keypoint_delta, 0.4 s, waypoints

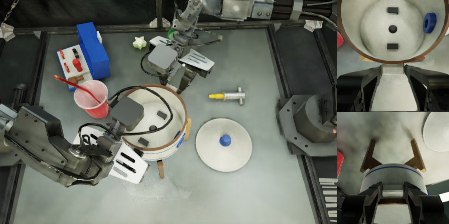R 6 569 349, -25 89 -39, 85 0 -53, 34. L -93 574 186, 25 88 40, 86 -1 -51, 34. Camera 778, 0 90 44, 100 0 0

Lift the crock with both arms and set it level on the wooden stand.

R499511501514500492490499507 L499509501487500508511499495
